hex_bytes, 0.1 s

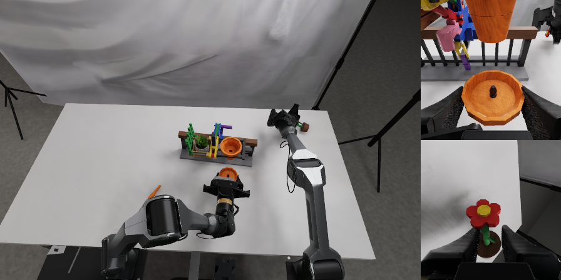R 395 865 706, 52 69 50, 29 -70 65, 28. L 66 814 393, 13 37 92, 99 -1 -14, 69. Camera 910, 0 82 57, 100 0 0

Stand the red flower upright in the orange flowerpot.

8047FE7FA800800800BA48008008008008008006F2
